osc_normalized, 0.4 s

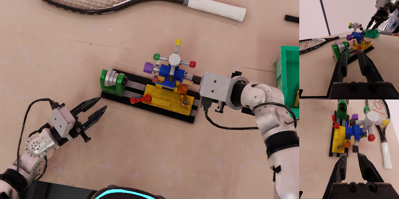R 369 -89 115, 25 63 -73, 95 -3 30, 25. L 281 145 93, 77 -64 3, -64 -77 1, 23. Camera 81 -19 936, 27 6 -96, 22 -98 0

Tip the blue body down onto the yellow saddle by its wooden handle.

[-0.006, 0.035, 0.002, 0.057, 0.040, -0.022, 0.37, 0.000, 0.000, 0.000, 0.000, 0.000, 0.000, 0.44]
